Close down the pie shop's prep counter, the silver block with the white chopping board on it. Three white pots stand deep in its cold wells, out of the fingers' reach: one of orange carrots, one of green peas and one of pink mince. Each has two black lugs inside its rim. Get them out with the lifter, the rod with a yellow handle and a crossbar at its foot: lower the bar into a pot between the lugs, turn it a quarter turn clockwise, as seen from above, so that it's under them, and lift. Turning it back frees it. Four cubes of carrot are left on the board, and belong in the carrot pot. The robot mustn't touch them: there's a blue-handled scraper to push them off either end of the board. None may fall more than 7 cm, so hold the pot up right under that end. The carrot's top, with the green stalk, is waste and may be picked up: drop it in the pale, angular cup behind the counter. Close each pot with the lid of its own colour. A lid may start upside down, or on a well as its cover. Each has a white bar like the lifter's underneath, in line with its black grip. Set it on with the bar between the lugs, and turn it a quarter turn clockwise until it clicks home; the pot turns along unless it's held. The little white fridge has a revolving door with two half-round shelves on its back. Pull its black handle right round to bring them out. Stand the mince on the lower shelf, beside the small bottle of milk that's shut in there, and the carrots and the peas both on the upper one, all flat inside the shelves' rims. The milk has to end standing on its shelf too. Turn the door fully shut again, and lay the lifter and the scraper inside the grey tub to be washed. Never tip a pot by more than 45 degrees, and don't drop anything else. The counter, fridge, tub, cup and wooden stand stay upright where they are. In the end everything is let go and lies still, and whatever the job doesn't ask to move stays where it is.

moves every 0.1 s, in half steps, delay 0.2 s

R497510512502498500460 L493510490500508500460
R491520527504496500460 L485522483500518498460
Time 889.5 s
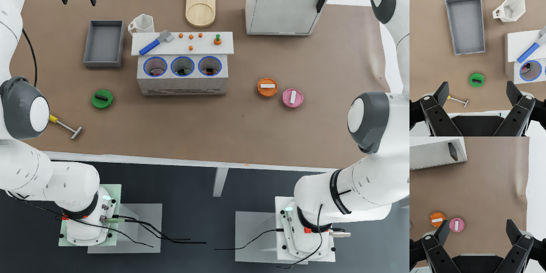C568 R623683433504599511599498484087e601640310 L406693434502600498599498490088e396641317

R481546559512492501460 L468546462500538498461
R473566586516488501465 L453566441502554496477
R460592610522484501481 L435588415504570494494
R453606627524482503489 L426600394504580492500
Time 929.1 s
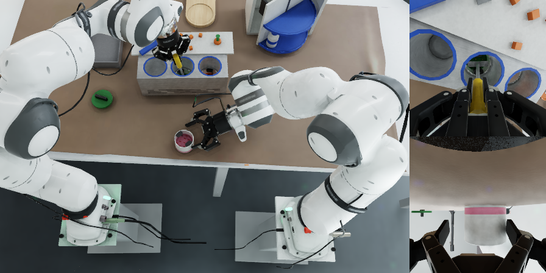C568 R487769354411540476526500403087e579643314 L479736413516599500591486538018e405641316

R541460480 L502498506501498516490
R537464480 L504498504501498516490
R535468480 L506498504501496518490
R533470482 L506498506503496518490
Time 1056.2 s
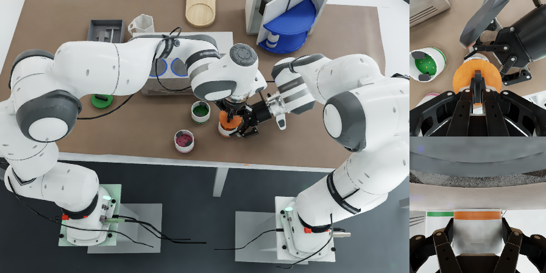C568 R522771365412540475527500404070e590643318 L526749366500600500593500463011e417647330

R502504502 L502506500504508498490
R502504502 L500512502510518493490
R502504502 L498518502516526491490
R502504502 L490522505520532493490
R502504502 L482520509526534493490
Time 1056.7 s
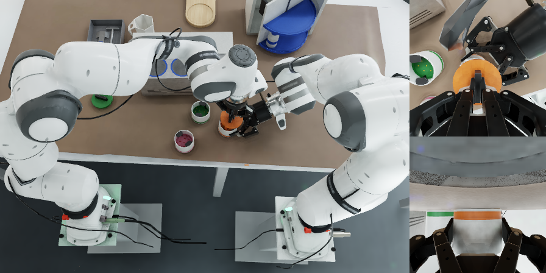C568 R522771365412540475527500404070e590643318 L528750366503600501591498458011e417647330

R502504502 L481514511524528495490
R502504502 L479508513524522497490
R502504502 L481506513518514501490
R502504502 L485506511514508503490
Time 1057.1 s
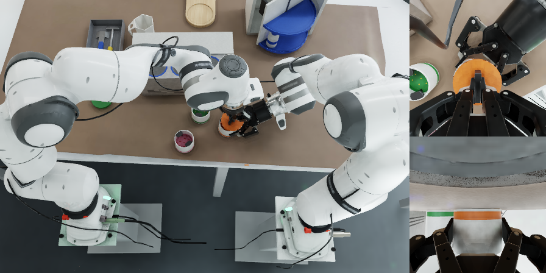C568 R522771365412540475527500404070e590643318 L528753365510599506583495445011e415646327

R502504502 L489512511512504503490
R502504502 L493520510510502501490
R502504502 L495526510508502502490
R502504502 L497532510508500502490
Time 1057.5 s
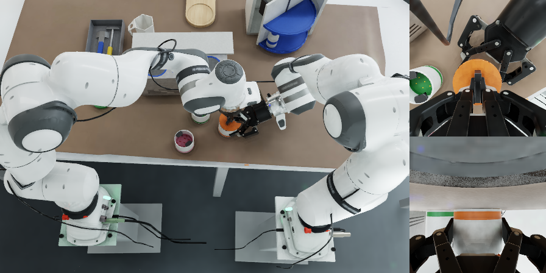C568 R522771365412540475527500404070e590643318 L526755366510599509581497441011e415645324

R502504502 L498530508506498502490
R502504502 L502530502
R502504502 L504522496
R502504502 L501516490
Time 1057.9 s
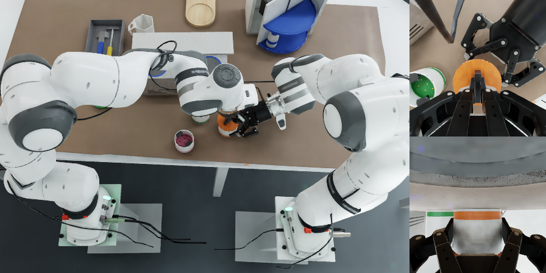C568 R522771365412540475527500404070e590643318 L525757367510599512580499440011e415645325

R502504502 L499512488
R502504502 L497508484
R502504502 L493506482502498502490
R502504502 L489506479500498504490
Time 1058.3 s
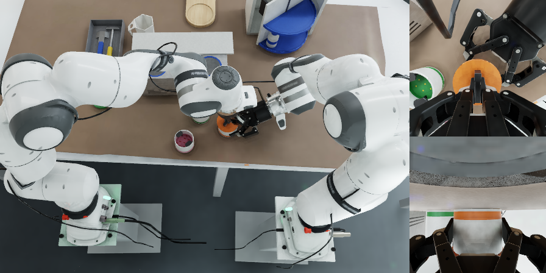C568 R522771365412540475527500404070e590643318 L525759366510599511580499440011e415645325

R502504502 L489510483494500508490
R502504502 L491514486491502513490
R502504502 L493518490487510515490
R502504502 L498522494483516517490
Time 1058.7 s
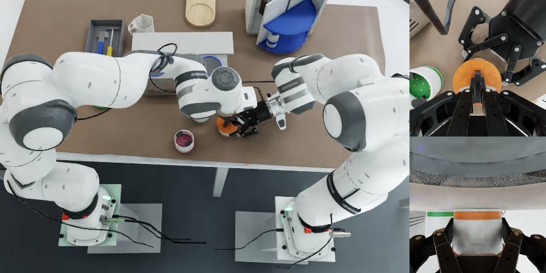C568 R522771365412540475527500404070e590643318 L525759366510599511580498440011e415645325

R504504502 L502524494483516517490
R506504502 L506524498485526515490
R506504502 L506526502487536515490
R506504502 L506524502491536513490
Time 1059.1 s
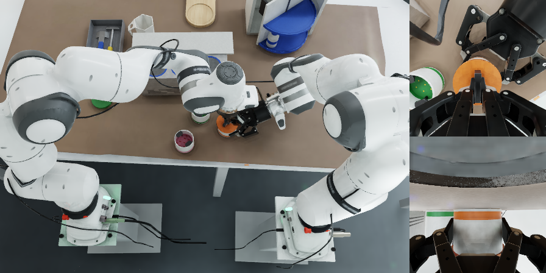C568 R522771365412540474528500404070e590643319 L524760366506600506576499435011e415647330

R506504502 L504522504495532512490
R506504502 L504520504499522510490
R506504502 L502520502500514508490
R506504502 L502520502500508506490
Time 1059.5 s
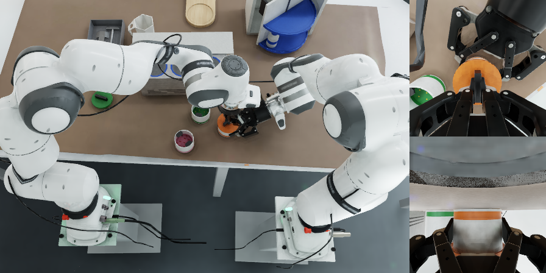C568 R522771365412540474528500404070e590643319 L525761366504600500566498425011e416649335

R506504502 L502520502500506506490
R506504502 L502520502500504506490
R506504502 L502520502500504506490
R506504502 L502520502
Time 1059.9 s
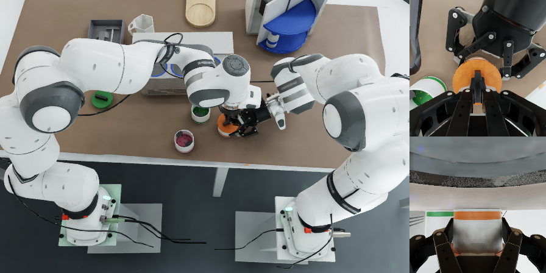C568 R522771365412540474528500404070e590643319 L525760366503600500562498422011e417650335

R506504502 L502520502
R506504502 L502520502
R506504502 L502520502
R506504502 L502520502
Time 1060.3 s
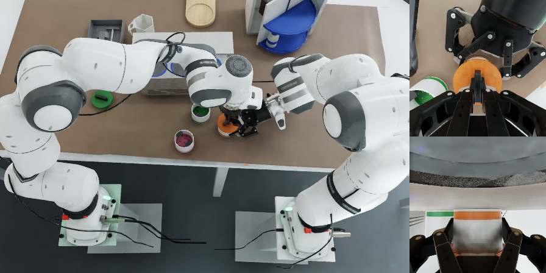C568 R522771365412540475528500404070e590643319 L525760366501600501561500421011e417650336

R506504502 L502520502
R506504502 L502520502
R506504502 L502520502498506500490
R506504502 L502520502498512500490
R506504502 L502520502498530500490
R506504502 L502518502498544500490
R506504502 L502518502498556500490
R506504502 L502518502498562500490
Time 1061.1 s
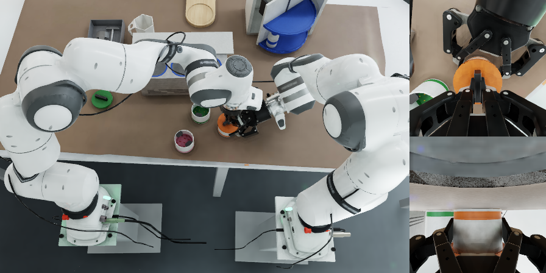C568 R522771365412540475528500404070e590643319 L525761366501600501557500418011e417650336

R504504502 L502518500496572500490
R504504502 L502516500496580500490
R504504502 L502514500496586498490
R504504502 L500514500496592498490
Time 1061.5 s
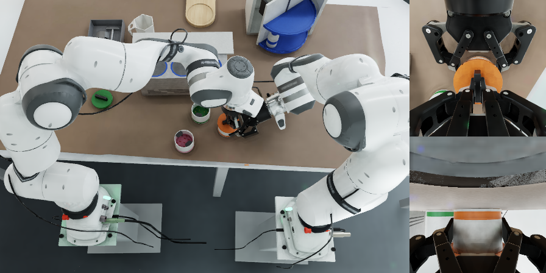C568 R522771365412540475528500404070e590643319 L525761366500600502528502404011e417651337

R504504502 L500512500494590498490
R504504502 L500510500496586498490
R504504502 L500508500496578500490
R504504502 L498508500496570500490
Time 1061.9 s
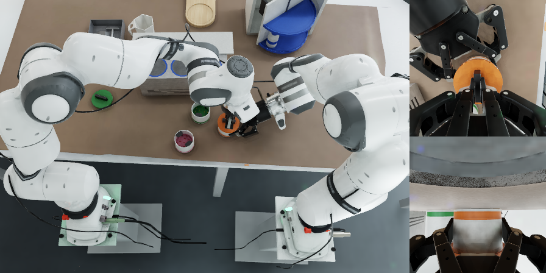C568 R522771365412540475528500404070e590643319 L525761366500600501476501403011e415652341

R504504502 L498506500496564500490
R504504502 L498504500496562498490
R504504500 L500504500496548498490
R504504500 L498504500498536498490
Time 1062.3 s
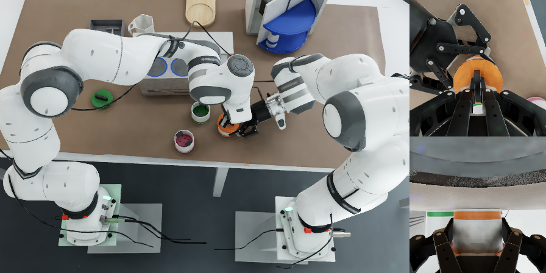C568 R522771365412540475528500404070e590643319 L525761366500600500443500418011e414654345

R504504500 L500504500498522498490
R504504500 L500504502498512498490
R504504500 L500504502498510498490
R504504500 L500504502500508498490
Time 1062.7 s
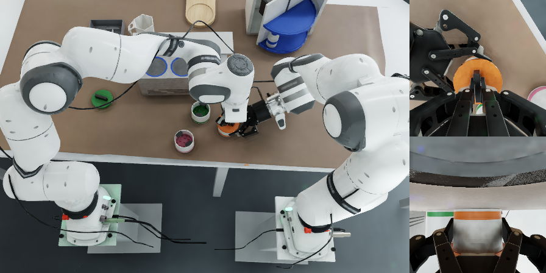C568 R522771365412540475528500404070e590643319 L525761365500600499430499428011e413655347

R504504500 L500504502500508498490
R504504500 L500504502500508498490
R504504500 L500504502500508498490
R504504500 L500504502
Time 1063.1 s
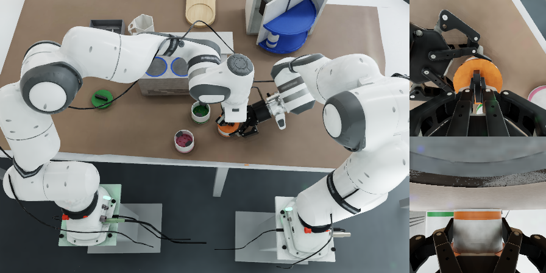C568 R522771365412540475528500404070e590643319 L525761365500600499430499429011e413656347

R504504500
R504504500
R504504500
R504504500
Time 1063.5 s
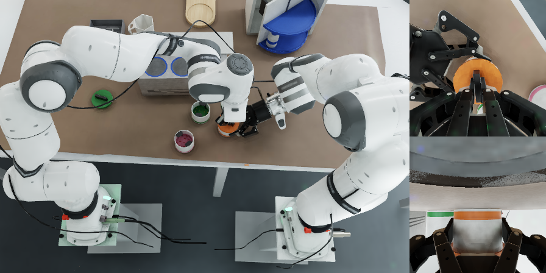C568 R522771365412540475527500404070e590643319 L525761366500600499429499430011e413656348

R504504500
R504504500 L500504500500502500519
R504504500 L500504500500502500519
R504504500 L500504500500502500519
R504504500 L500502500500498500510
R504504500
